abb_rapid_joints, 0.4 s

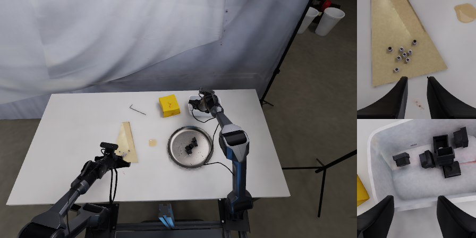R joints 18 126 -100 -1 42 31, 537 -207 99, 47 8 -88, -27 -94 -23, 47. L joints -18 64 -27 0 27 -1, 243 231 120, 51 -14 -85, -25 -97 0, 20. Camera -117 -44 1026, 53 -3 -85, -6 -100 0
T_ROB_R: MoveAbsJ [17.6,126.0,-100.3,-0.9,41.5,31.0], vmax, fine, tool0;
T_ROB_R: g_MoveTo 47.3;
T_ROB_L: MoveAbsJ [-18.4,63.7,-27.1,0.0,26.7,-0.8], vmax, fine, tool0;
T_ROB_L: g_MoveTo 20.4;

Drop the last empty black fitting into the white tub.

T_ROB_R: MoveAbsJ [21.0,120.7,-91.8,-0.5,46.5,45.0], vmax, fine, tool0;
T_ROB_R: g_MoveTo 47.6;
T_ROB_L: g_MoveTo 20.9;
